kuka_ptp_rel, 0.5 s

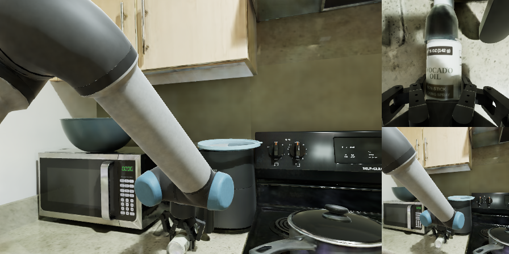R joints -193 -57 99 -145 -78 -15, 699 35 23, 26 16 -95, 8 -99 -14, 48. Camera 11 -291 368, 92 39 0, 39 -92 -2

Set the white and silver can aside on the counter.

PTP_REL {A1 -0.17, A2 -1.88, A3 0.66, A4 1.17, A5 0.05, A6 -0.14}
GRIP(7.9)
